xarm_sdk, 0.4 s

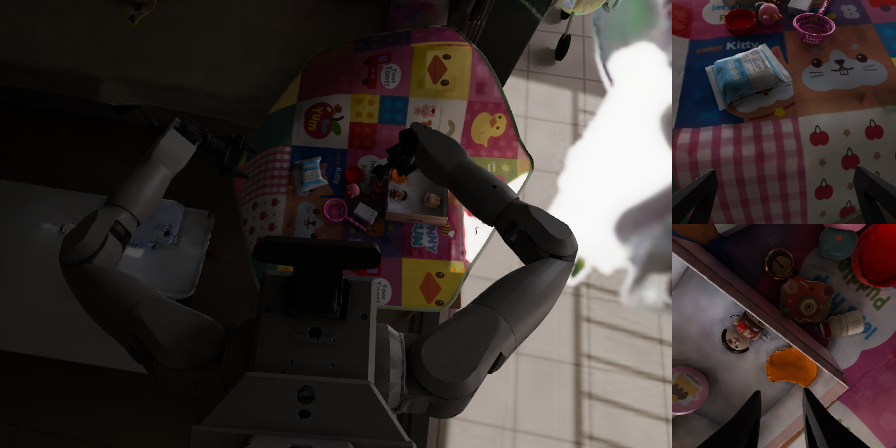R 616 -197 126, 2 7 -100, 79 61 6, 27. L 601 278 148, -10 -76 -65, -99 13 0, 89. Camera -18 -38 1322, 35 2 -94, 6 -100 0
right.set_servo_cartesian([616.0, -197.3, 125.9, 176.7, -2.5, 127.7])
right.set_gripper_position(255)
left.set_servo_cartesian([600.9, 277.7, 148.4, -179.9, -49.8, -97.6])
left.set_gripper_position(843)

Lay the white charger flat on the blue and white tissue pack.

right.set_servo_cartesian([564.8, -157.4, 104.8, 176.9, -8.6, 101.0])
right.set_gripper_position(422)
left.set_servo_cartesian([600.8, 277.8, 148.3, -179.7, -49.8, -97.7])
left.set_gripper_position(850)
